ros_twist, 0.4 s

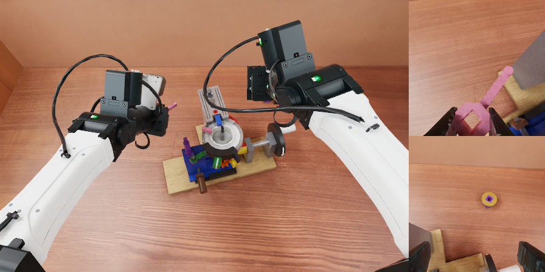R 469 -88 276, 72 3 -69, 4 -100 0, 70. L 429 177 198, 65 -14 -75, -21 -98 0, 23. Camera 54 8 754, 49 8 -87, 5 -100 -6

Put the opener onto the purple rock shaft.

right_twist: {linear: {x: 0.000, y: 0.000, z: 0.000}, angular: {x: 0.00, y: 0.00, z: 0.00}}
right_gripper: {position: 0.070}
left_twist: {linear: {x: -0.089, y: -0.096, z: 0.055}, angular: {x: 0.00, y: 0.00, z: -0.26}}
left_gripper: {position: 0.000}
